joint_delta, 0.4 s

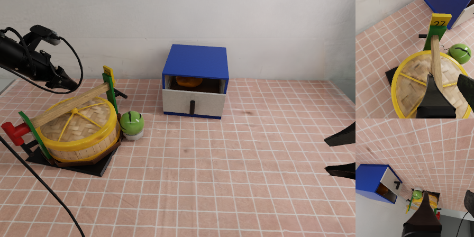R joints -23 66 -51 42 72 73, 250 -255 207, 41 52 -75, -90 37 -23, 55. L joints 16 114 -108 -34 69 62, 495 317 203, 47 -39 -79, -64 -77 0, 39. Camera 15 33 510, 74 -1 -67, -1 -100 1

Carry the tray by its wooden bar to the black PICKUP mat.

R500500500500500500501 L500494496499502497501
